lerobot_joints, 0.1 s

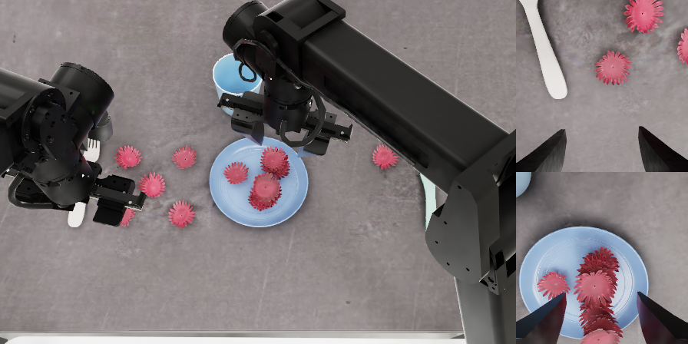R joints 38 124 112 -78 0 56, 330 -40 87, -1 0 -100, -30 -95 0, 53. L joints -23 86 65 -70 0 -7, 229 211 93, -1 0 -100, -25 -97 0, 54. Camera -5 6 730, 42 -2 -91, 0 -100 2
{"right_j1.pos": 38.2, "right_j2.pos": 124.1, "right_j3.pos": 112.4, "right_j4.pos": -78.1, "right_j5.pos": -0.2, "right_j6.pos": 55.6, "right_grip.pos": 60, "left_j1.pos": -22.9, "left_j2.pos": 85.9, "left_j3.pos": 64.9, "left_j4.pos": -69.7, "left_j5.pos": -0.3, "left_j6.pos": -7.1, "left_grip.pos": 61}

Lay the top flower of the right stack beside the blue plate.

{"right_j1.pos": 39.1, "right_j2.pos": 124.8, "right_j3.pos": 112.4, "right_j4.pos": -77.6, "right_j5.pos": 0.3, "right_j6.pos": 56.1, "right_grip.pos": 61, "left_j1.pos": -22.9, "left_j2.pos": 85.9, "left_j3.pos": 64.9, "left_j4.pos": -69.7, "left_j5.pos": -0.3, "left_j6.pos": -7.1, "left_grip.pos": 61}
